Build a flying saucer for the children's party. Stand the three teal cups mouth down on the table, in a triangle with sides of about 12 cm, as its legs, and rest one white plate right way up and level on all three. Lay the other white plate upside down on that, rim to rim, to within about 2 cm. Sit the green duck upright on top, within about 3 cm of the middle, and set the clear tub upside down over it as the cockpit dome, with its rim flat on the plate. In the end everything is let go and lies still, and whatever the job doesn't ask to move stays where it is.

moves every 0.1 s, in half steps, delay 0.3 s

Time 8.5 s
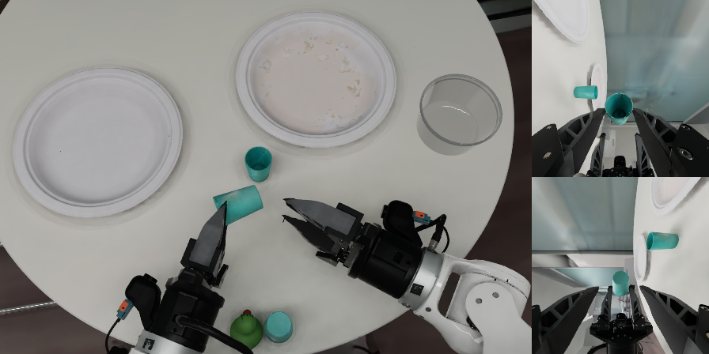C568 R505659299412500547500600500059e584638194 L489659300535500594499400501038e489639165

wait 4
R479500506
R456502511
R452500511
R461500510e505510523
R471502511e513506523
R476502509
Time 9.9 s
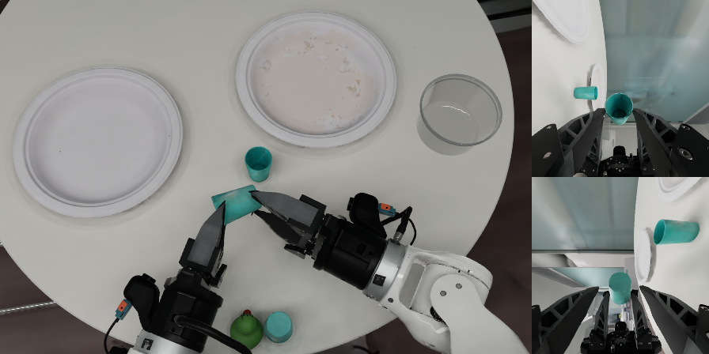C568 R494659302411500546500600500052e582641199 L488659300535500594499400500038e488639165

R500498500500500500470
R500500500500500500470 L504502499
L503502499500500500523
L503502499500500500523
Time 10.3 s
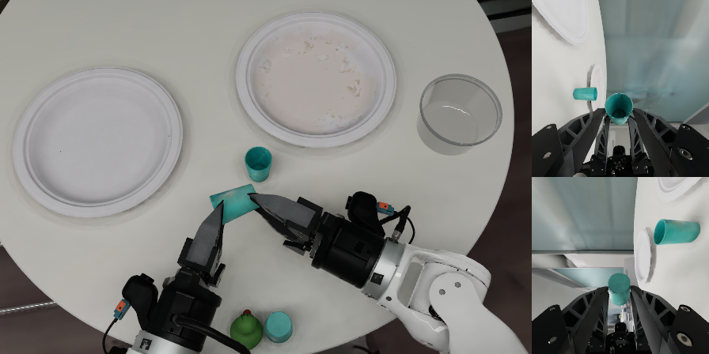C568 R494659302411500547500600500031e581641199 L488659300535500594500400500038e487639165

L503502499500500500520
hold
hold
hold
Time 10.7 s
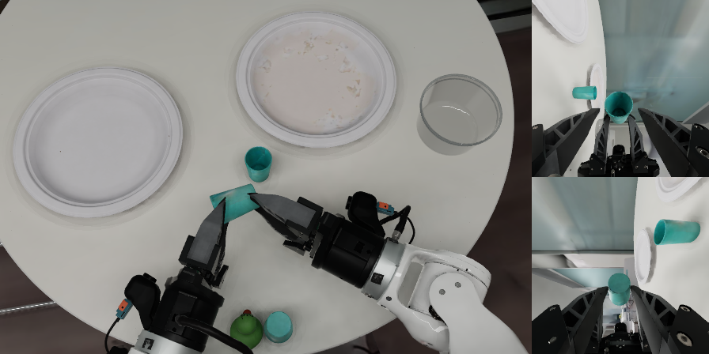C568 R494659302412500547500600500031e581641199 L488658300535500594499400500058e487639165

hold
R495504503510498489490 L482500477
R491508503518498477490 L467500455
R490504505521498475490 L455484447
R489504503520496477490 L455468451
R492504504516498482490 L464468463
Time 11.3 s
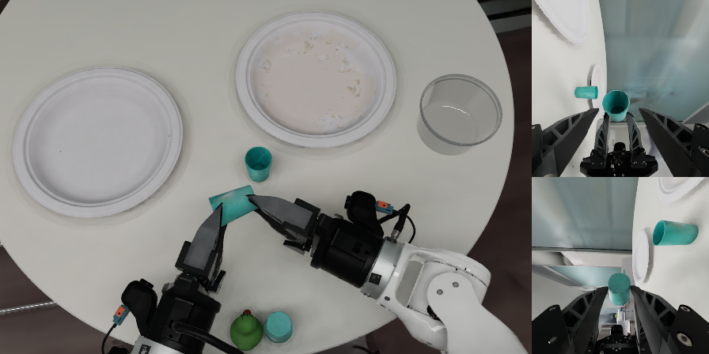C568 R493660302411504546506600504031e582641199 L486659297535500594499400500060e487638163

R490504505518496479490 L475458481e475488473
R488508504522494472490 L480444491e474490477
R487504506525494470490 L492458497
R486506504524492472490 L498484499
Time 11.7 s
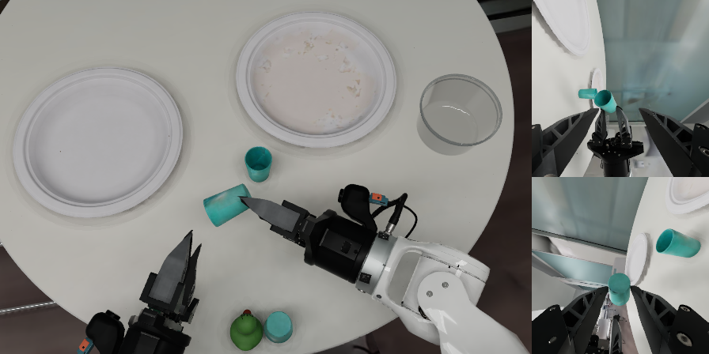C568 R492662303412512545522596518031e585641202 L479654289535500594499400501060e485635156

R486506504524490472490
R487508506524490472490 Le477498492
R487506506524490472490 Le473498491
R486506504522488472490
